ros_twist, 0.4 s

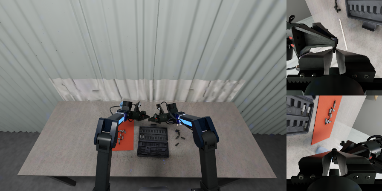R 454 0 182, 17 87 -47, -30 49 82, 11. L 472 14 190, 17 -86 -47, 28 50 -82, 6. Camera -56 67 1016, 67 -2 -74, -3 -100 0

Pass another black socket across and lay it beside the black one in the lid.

right_twist: {linear: {x: -0.003, y: 0.000, z: -0.003}, angular: {x: 0.00, y: 0.00, z: 0.00}}
right_gripper: {position: 0.022}
left_twist: {linear: {x: -0.002, y: 0.000, z: -0.003}, angular: {x: 0.00, y: 0.02, z: 0.01}}
left_gripper: {position: 0.000}
